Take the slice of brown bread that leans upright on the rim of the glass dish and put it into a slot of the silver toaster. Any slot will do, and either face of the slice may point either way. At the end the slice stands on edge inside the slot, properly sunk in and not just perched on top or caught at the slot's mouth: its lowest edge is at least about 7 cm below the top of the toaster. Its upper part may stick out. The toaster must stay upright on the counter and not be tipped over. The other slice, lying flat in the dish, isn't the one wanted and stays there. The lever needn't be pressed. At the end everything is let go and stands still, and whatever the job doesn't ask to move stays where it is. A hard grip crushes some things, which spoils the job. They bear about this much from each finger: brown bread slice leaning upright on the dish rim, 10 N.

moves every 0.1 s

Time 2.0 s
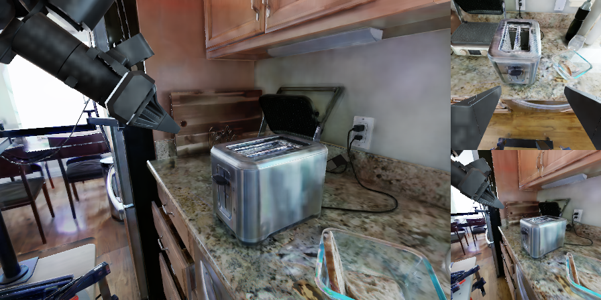C517 R474520341567565537550498414087

R505503498499499500500
R510506496498498499500
R511507495498497499500
R511507496498497500490
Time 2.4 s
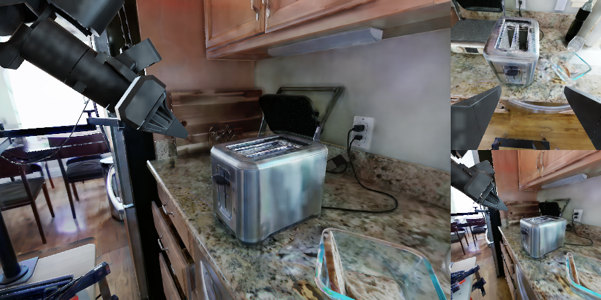C517 R478522340566565538553496415082

R512507496498497500490
R513507495497497499500
R512507495497497499500
R512508495498497500500
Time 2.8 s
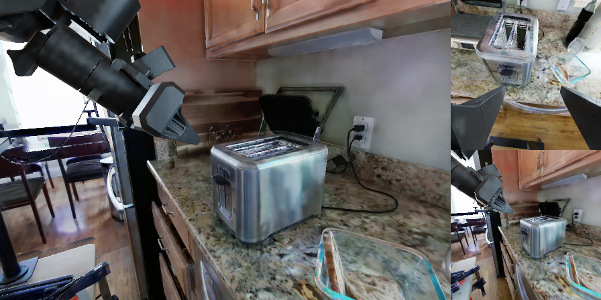C517 R482525338565566538556492418076

R512507495498497500500
R513507495498497499493
R512506495498497499493
R512507495498497499500
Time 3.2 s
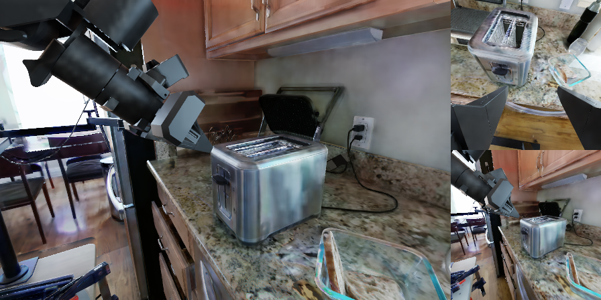C517 R487528336563567539560490420069

R512507494497497499500
R513506495497497499500
R512506495498497499500
R513506495498497499500
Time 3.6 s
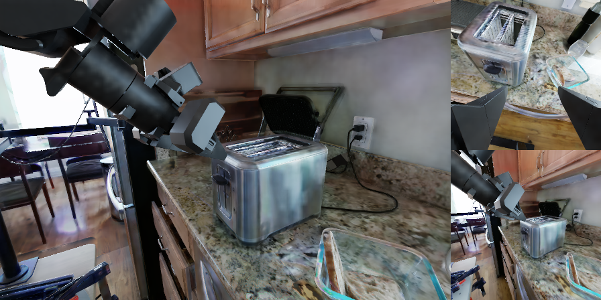C517 R492531334563567540563487423069

R508505497
R508505497498498500492
R510505496498497500492
R513507495498497499500
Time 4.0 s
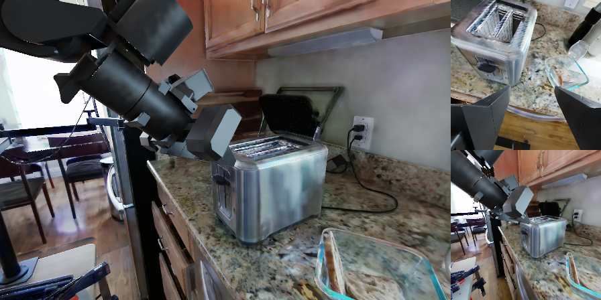C517 R496533333561568540566485426061

R513507495498497499500
R513507494498497499500
R512507495498497499500
R512506495498497499500
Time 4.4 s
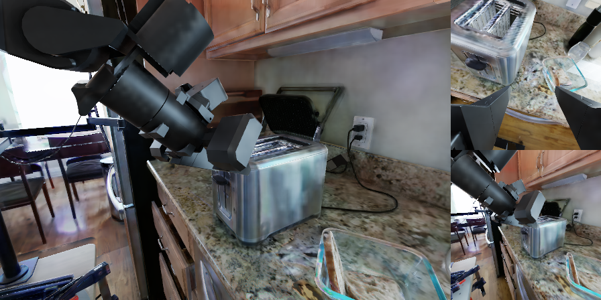C517 R501536330560568541569482429061

R508504496
R508504497498498500492
R511506496498498500492
R513507495498497499500
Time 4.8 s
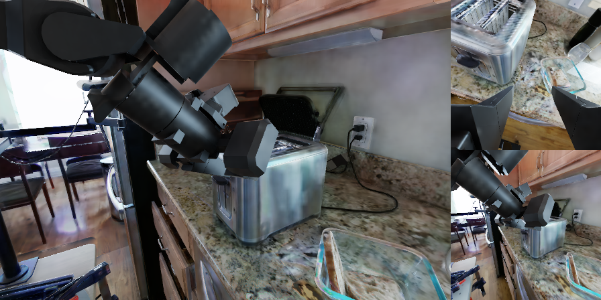C517 R505539329559569541571480432053

R512507494498497499500
R512506495498497499500
R512506495497497499500
R512507495497497500500
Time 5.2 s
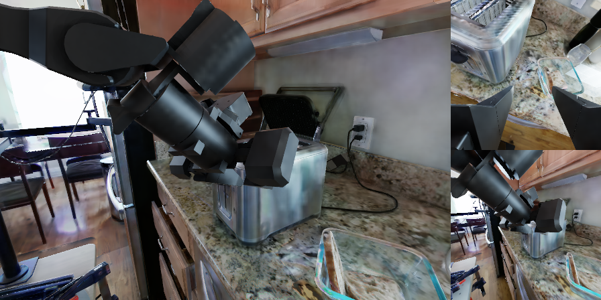C517 R509541327558570542573477436053

R508505497
R509504497499498500493
R511506496498497499493
R512507495498497499500
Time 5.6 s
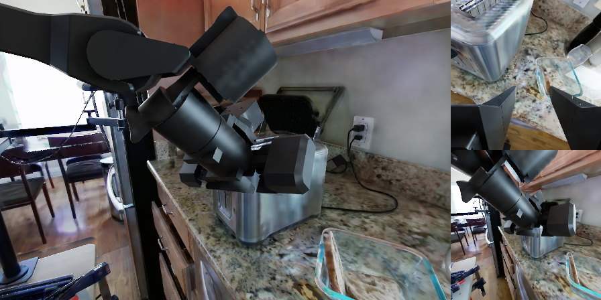C517 R513544326557571542576475439046

R512508495498497499500
R512508495498497500500
R513507495498497500500
R512507495498497499500
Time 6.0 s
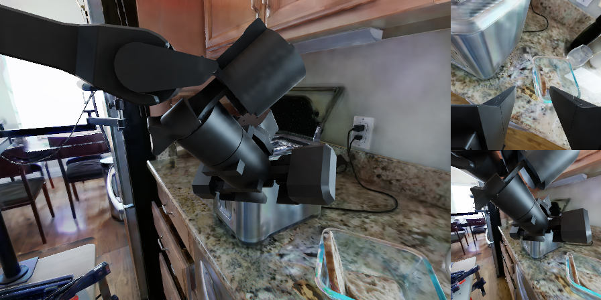C517 R518547324555571543578473443046

R507504498
R508505498498499500495
R511506498498498500495
R512508498498498500500
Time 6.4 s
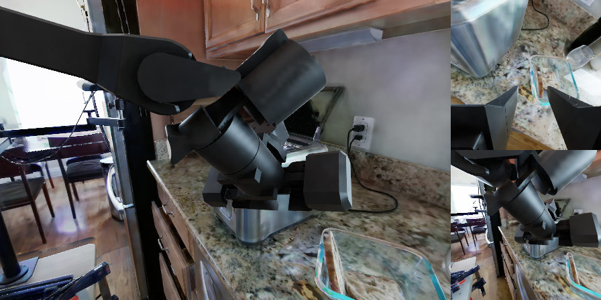C517 R522549323555572542579472446040

R512508497498498499500
R512509498499498499500
R512509498499497499500
R511507498499498499500
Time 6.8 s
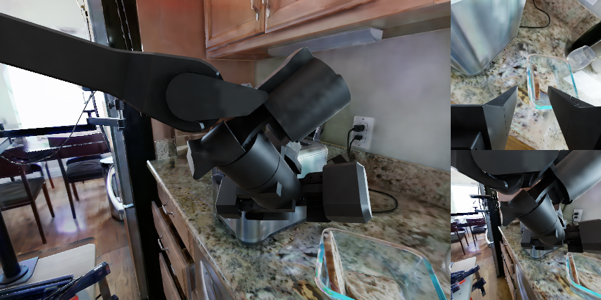C517 R526553322554572543581470449041

R510506499
R508507501499499500500
R507507502
R506505501
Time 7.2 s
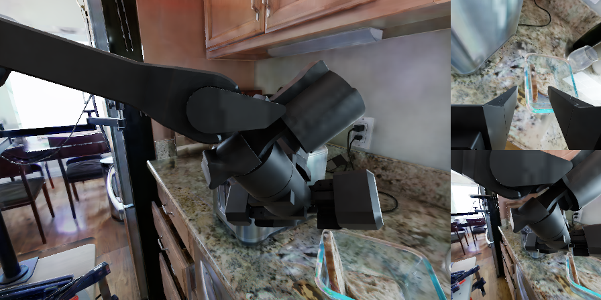C517 R529556323554573543581469451041

R506506501499499500500
R506505500
R505504501
R505504500
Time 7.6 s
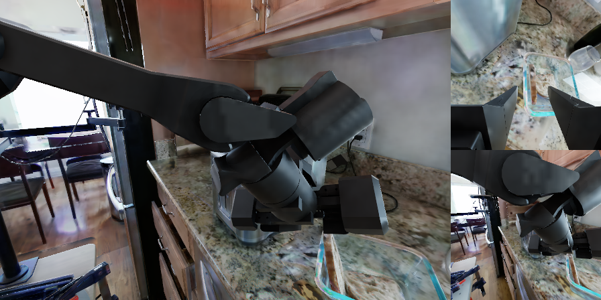C517 R531558323553573543582469452041

R504503500
R504503501
R504503501
R503503500
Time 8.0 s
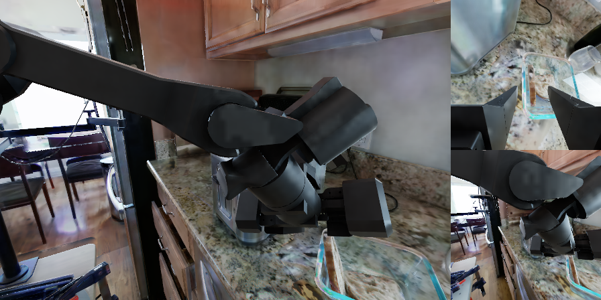C517 R533559323553573543582469452041

R502502501
R503502501499500500500
R503504502
R503504502
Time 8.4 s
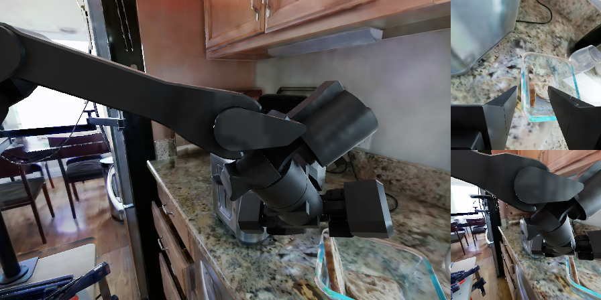C517 R534560324553573542582468452041

R503503501
R503503501
R503503501
R502502501
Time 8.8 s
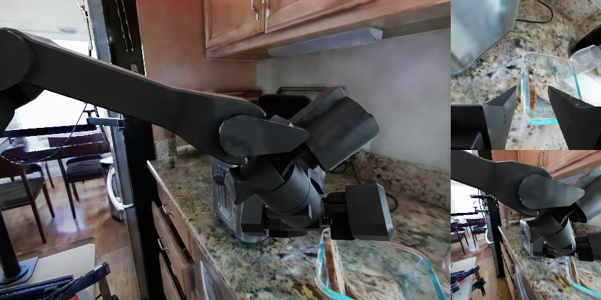C517 R535561325553573542582468453041

hold
hold
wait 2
R503503503
R506507504
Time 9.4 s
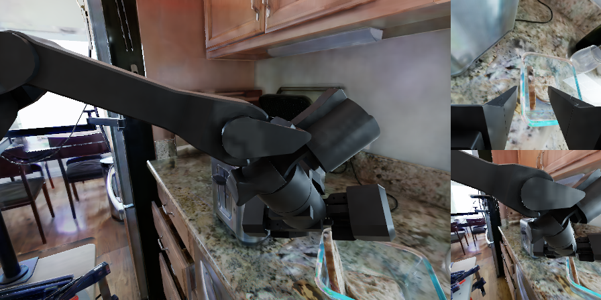C517 R536562325553573542582468452041

R506509505
R506506503
R505506503
R505506503
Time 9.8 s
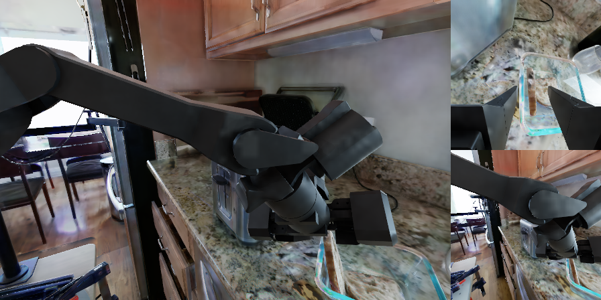C517 R538565327553573542582468452041

R504505503
R504506502
R504505502
R503505502
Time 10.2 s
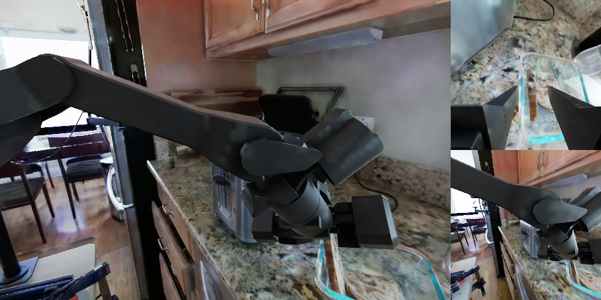C517 R539567328553573542582468453041

R502504502501499501500
R503503502
R501502502
R502502501
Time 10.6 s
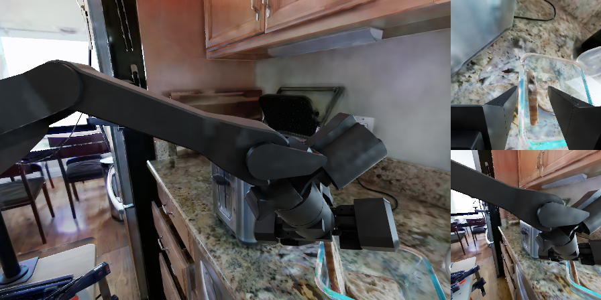C517 R540568328552573544583469453041

R502503502
R503504501
R502504501
R502503502
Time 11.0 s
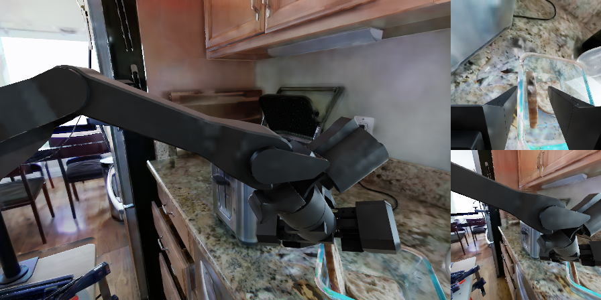C517 R541570329552573544583469453041

R503503502
R503504502
R503504501
R501503501
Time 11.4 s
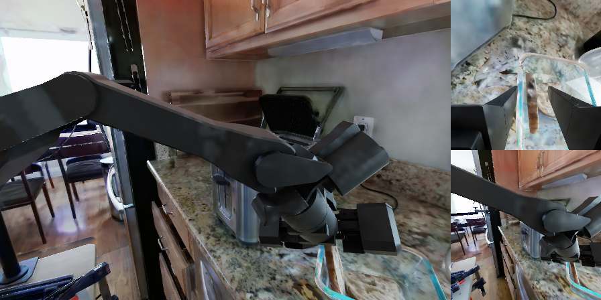C517 R542571330552573544583469453041

R500500500500500500468
R500501500500501500468
R500500500500500500483
hold
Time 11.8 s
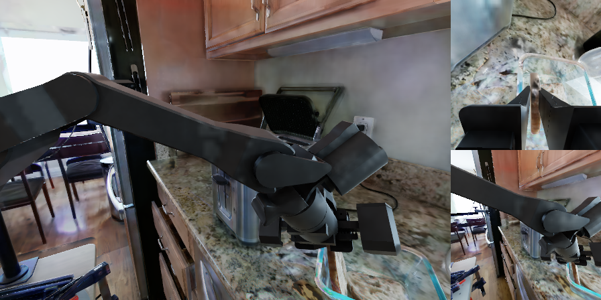C517 R542571330552573543582469453008

hold
hold
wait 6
R497492502
R495483503
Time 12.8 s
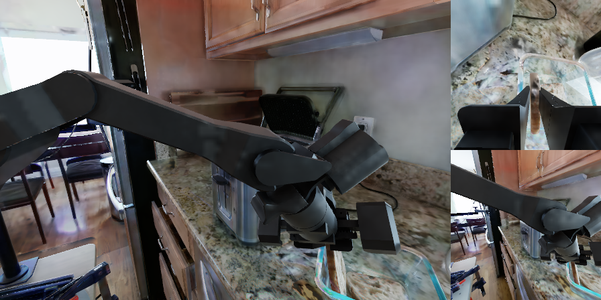C517 R542569330552573544583469453009

R491470505501501500500
R490460507
R490454511504504499500
R490451513506507499500
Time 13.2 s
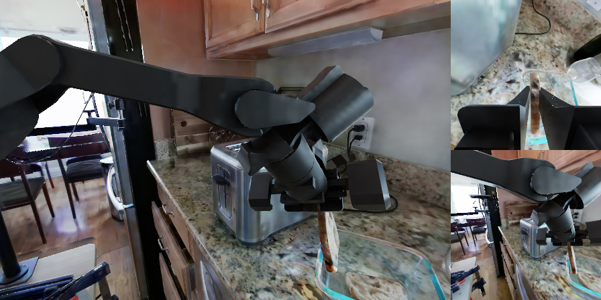C517 R538553333554572544581470449009

R493452516510511500500
R496453517512512500500
R497454518513513499500
R497456517513513499500
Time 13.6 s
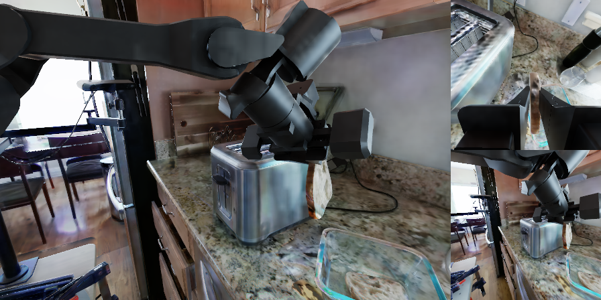C517 R537535341562564545570479432009

R497458521513514500500
R496459524513514500500
R492464532512513499500
R490468538512512499500
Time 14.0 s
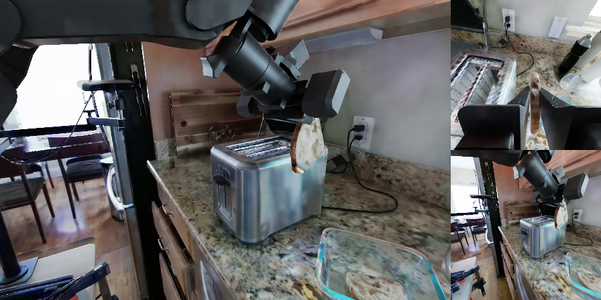C517 R535520352571556542556491418009

R491482532508507500500
R494492519504504500500
R496499512
R496500513501502500500
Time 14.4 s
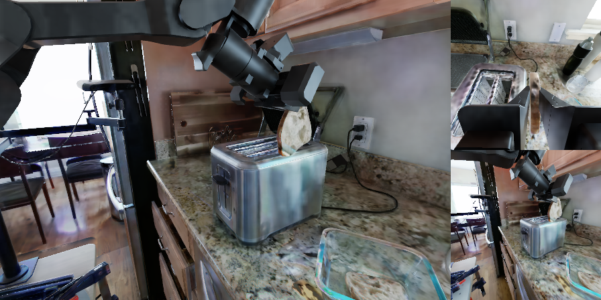C517 R532517361574554541551495414009

R496497513
R496497513502502500500
R496497513
R497499512502502500500
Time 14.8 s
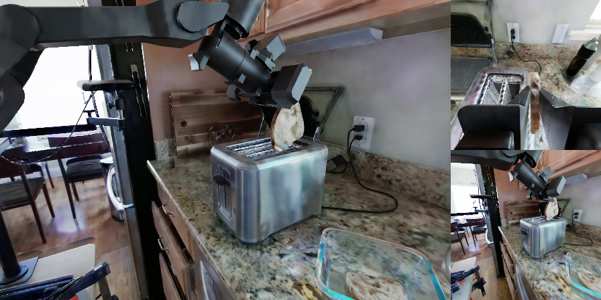C517 R530516366574553541550497413009

R497499510
R497500510
R497501508
R498500507501501500500
